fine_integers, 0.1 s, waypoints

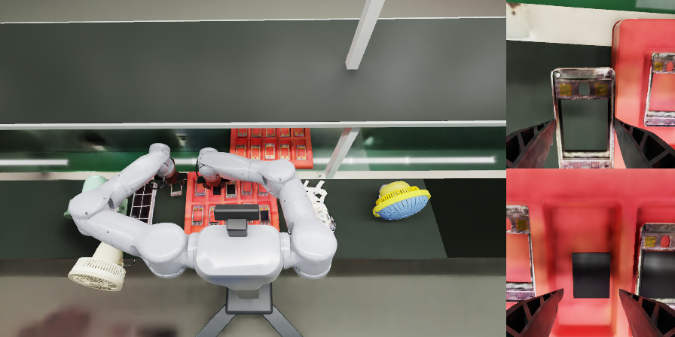R 379 144 51, 0 0 -100, 5 -100 0, 45. L 375 323 83, 0 0 -100, 5 -100 0, 48. Camera -165 -48 1275, 47 1 -88, 0 -100 -1
37882,14383,5122,31382,776,-20,4537,37502,32275,8256,-31395,-780,-39,4828

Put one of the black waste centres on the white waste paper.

38154,14506,4211,31370,1191,-24,4468,37550,32267,8254,-31397,-783,-44,4322
